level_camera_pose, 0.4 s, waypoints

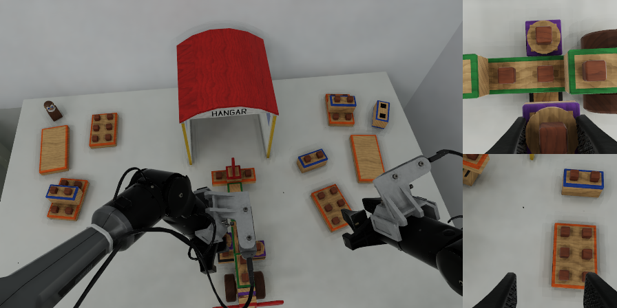R 218 585 230, -28 77 58, 90 0 44, 42. L -20 650 200, 34 94 -1, 9 -4 -99, 30. Camera 772, 0 86 51, 100 0 0
R555646308472577558590500544042 L495663300534594499509496401030

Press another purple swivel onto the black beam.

R555646308472577558590500544043 L495670300534594499509496401000
